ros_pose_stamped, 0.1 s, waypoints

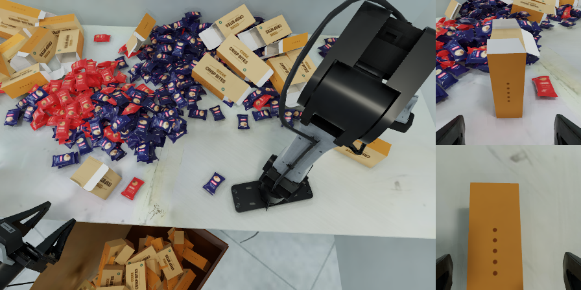R 78 -647 76, -48 -37 -79, -71 69 11, 86. L 15 79 95, 75 -62 -23, -64 -77 -3, 68. Camera -122 -235 599, 43 -8 -90, -18 -98 0
right_pose: {position: {x: 0.0781, y: -0.6475, z: 0.0758}, orientation: {x: 0.384, y: -0.865, z: 0.076, w: 0.314}}
right_gripper: {position: 0.0859}
left_pose: {position: {x: 0.0150, y: 0.0788, z: 0.0946}, orientation: {x: 0.736, y: -0.275, z: 0.585, w: 0.201}}
left_gripper: {position: 0.0678}

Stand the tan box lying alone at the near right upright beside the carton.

right_pose: {position: {x: 0.0811, y: -0.6530, z: 0.0578}, orientation: {x: 0.389, y: -0.863, z: 0.076, w: 0.314}}
right_gripper: {position: 0.0850}
left_pose: {position: {x: 0.0151, y: 0.0784, z: 0.0937}, orientation: {x: 0.737, y: -0.276, z: 0.583, w: 0.203}}
left_gripper: {position: 0.0675}
